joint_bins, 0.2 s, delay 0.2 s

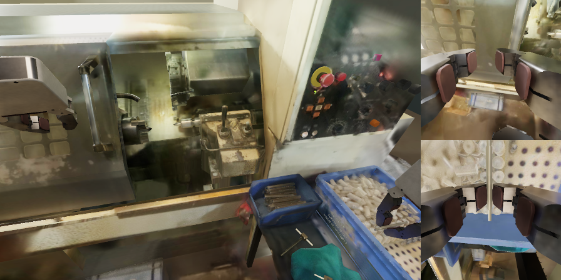R joints 143 -44 68 101 68 -124 -71, 417 -590 156, 8 7 -99, -98 -19 -9, 21. L joints -43 61 148 101 -92 -138 95, 506 408 505, 63 30 -72, 35 -93 -8, 44. Torso joints 314. Base. Camera 58 1 797, 80 0 -60, 0 -100 0

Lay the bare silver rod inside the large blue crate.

126 128 128 128 127 129 128 53 128 128 128 128 128 128 128 108 128 128 128 128
